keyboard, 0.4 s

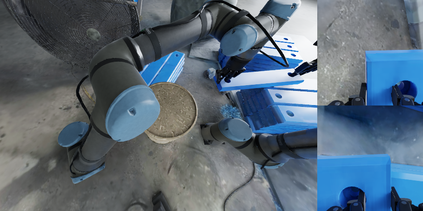R 844 403 397, 2 100 0, 99 -2 10, 36. L 381 413 353, 13 99 1, 99 -13 9, 36. Camera 630, 1 91 42, 100 -1 0

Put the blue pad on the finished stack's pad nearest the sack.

R> d2 f3 s1 x36 L> d1 f4 s1 x36
